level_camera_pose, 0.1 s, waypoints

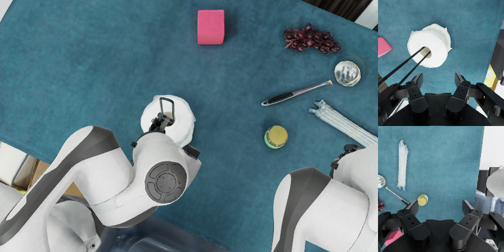R 283 942 66, -1 100 1, -41 1 -91, 85. L -92 1048 180, -17 91 38, -50 25 -83, 64. Camera 1254, 0 98 19, 100 0 0
R571735267499600501459501409085 L477762295483591538450525417064

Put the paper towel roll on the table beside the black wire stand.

L480774296481589542449527418064
